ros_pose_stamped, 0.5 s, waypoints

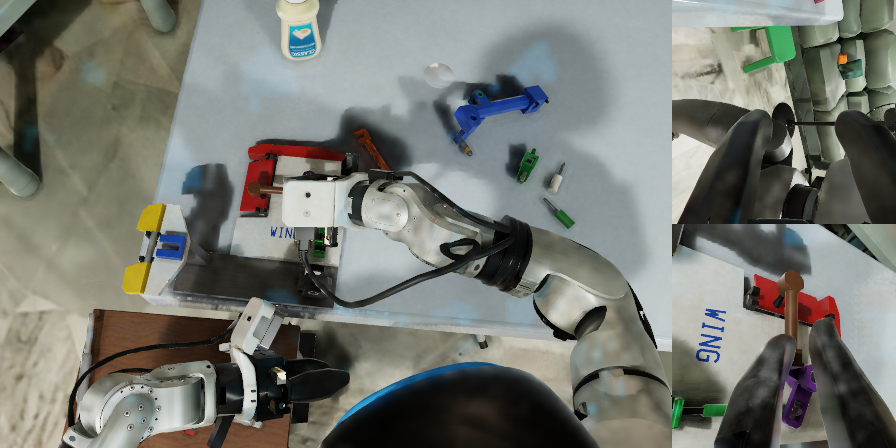R 373 -10 72, 59 53 -61, 80 -32 50, 17. L 155 22 76, -16 -90 -41, -40 -32 86, 34. Camera 111 33 661, 33 -11 -94, -32 -95 0
right_pose: {position: {x: 0.3735, y: -0.0097, z: 0.0725}, orientation: {x: -0.683, y: -0.581, z: -0.443, w: 0.012}}
right_gripper: {position: 0.0173}
left_pose: {position: {x: 0.1545, y: 0.0224, z: 0.0758}, orientation: {x: 0.810, y: -0.219, z: 0.046, w: 0.542}}
left_gripper: {position: 0.0340}

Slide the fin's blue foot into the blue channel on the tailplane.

right_pose: {position: {x: 0.3735, y: -0.0101, z: 0.0724}, orientation: {x: -0.682, y: -0.581, z: -0.444, w: 0.011}}
right_gripper: {position: 0.0161}
left_pose: {position: {x: 0.1342, y: 0.0088, z: 0.0588}, orientation: {x: 0.798, y: -0.355, z: 0.004, w: 0.487}}
left_gripper: {position: 0.0352}
